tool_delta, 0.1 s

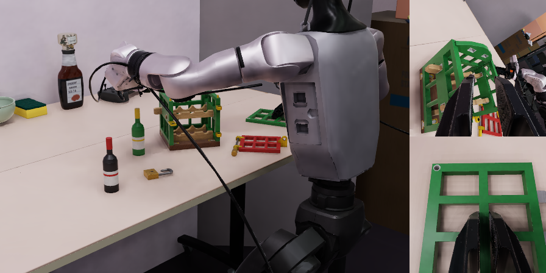R 204 452 1515, -64 71 31, 43 0 90, 10. L -106 293 1275, 37 24 90, 68 -73 -8, 19. Camera 466, 0 32 95, 100 0 0

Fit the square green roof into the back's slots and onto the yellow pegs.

R507499494500500500490 L504513495504497504499
